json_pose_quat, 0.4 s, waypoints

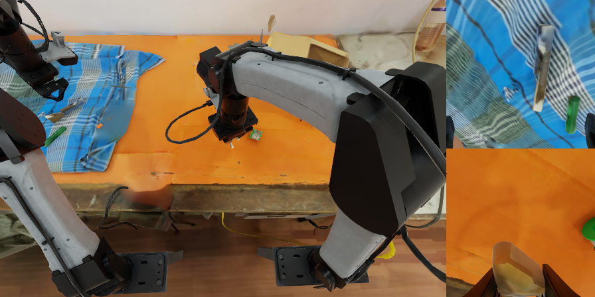R 312 -36 75, -2 -1 -100, 42 -91 0, 31. L 461 464 124, 9 31 -95, -63 -72 -30, 98. Camera 57 3 567, 41 -3 -91, -4 -100 2
{"right": {"position": [0.312, -0.036, 0.075], "rotation": [0.003, 0.976, 0.217, -0.008], "gripper": 0.031}, "left": {"position": [0.461, 0.464, 0.124], "rotation": [0.165, -0.927, 0.337, 0.013], "gripper": 0.098}}

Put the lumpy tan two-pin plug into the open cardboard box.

{"right": {"position": [0.307, -0.038, 0.093], "rotation": [0.000, 0.977, 0.214, -0.002], "gripper": 0.000}, "left": {"position": [0.460, 0.464, 0.124], "rotation": [0.164, -0.926, 0.339, 0.013]}}
